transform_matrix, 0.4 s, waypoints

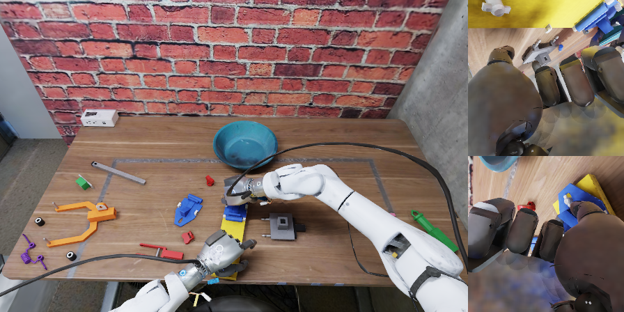R 590 7 48, 50 -3 -86, -13 -99 -4, 15, tips -16 -144 244, -15 -167 245, -3 -137 150, 18 -140 143, 34 -151 127. L 385 -25 54, 34 -47 -81, 79 -33 52, 34, tips -47 144 238, -46 186 238, -19 146 142, 0 150 131, 19 159 122. Camera 41 8 890, 66 1 -75, 2 -100 0
right matrix: 0.854 -0.131 0.504 0.590 -0.134 -0.991 -0.032 0.007 0.503 -0.040 -0.863 0.048; gripper: 0.015; thumb: -0.016 -0.144 0.244; index: -0.015 -0.167 0.245; middle: -0.003 -0.137 0.150; ring: 0.018 -0.140 0.143; little: 0.034 -0.151 0.127
left matrix: 0.512 0.788 0.341 0.385 0.820 -0.329 -0.468 -0.025 -0.257 0.520 -0.815 0.054; gripper: 0.034; thumb: -0.047 0.144 0.238; index: -0.046 0.186 0.238; middle: -0.019 0.146 0.142; ring: 0.000 0.150 0.131; little: 0.019 0.159 0.122

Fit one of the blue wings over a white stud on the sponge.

right matrix: 0.855 -0.130 0.502 0.588 -0.133 -0.991 -0.030 0.007 0.501 -0.041 -0.865 0.045; gripper: 0.000
left matrix: 0.512 0.788 0.341 0.385 0.820 -0.330 -0.469 -0.025 -0.257 0.519 -0.815 0.054; gripper: 0.037; index: -0.045 0.185 0.237
